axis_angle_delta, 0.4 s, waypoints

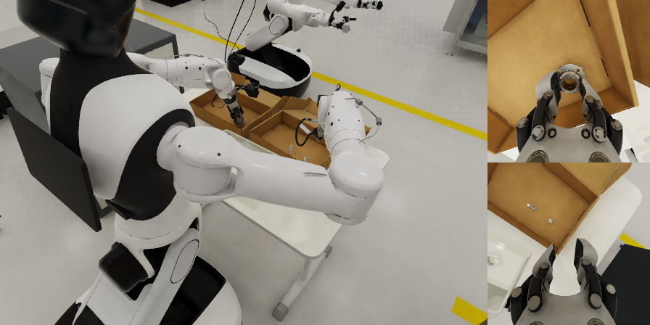R 528 -288 175, 46 25 -85, 47 -88 0, 33. L 581 128 49, 29 -18 -94, -53 -85 0, 34. Camera -307 -582 879, 57 44 -69, 61 -79 0

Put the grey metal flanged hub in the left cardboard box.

right position: 0.0 0.0 0.0; rotation: 0.03 0.59 -0.81 0.1; gripper: 3.4
left position: 0.3 0.2 -1.5; rotation: -0.11 -0.25 0.96 0.5; gripper: 0.0
